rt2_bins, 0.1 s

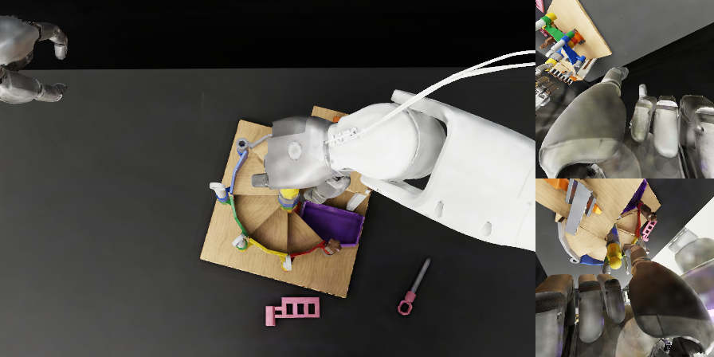R 418 2 222, 0 0 -100, -36 -93 0, 42, tips -53 -69 198, -49 -120 198, -26 -77 96, -8 -80 90, 10 -86 79. L 565 331 251, 3 -26 -97, 99 12 0, 38, tips -50 72 195, -48 119 196, -25 79 99, -6 81 93, 14 87 84. Camera 260 33 1030, 20 0 -98, 2 -100 0

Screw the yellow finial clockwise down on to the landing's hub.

0 127 128 126 128 128 128 136 128 128 128 128 128 128 128 128 128 128 128 128 128 128 128 128 128 128 128 128 128 148 128 128 128 128 128 128 128 128 128 128 128 128 128 128 128
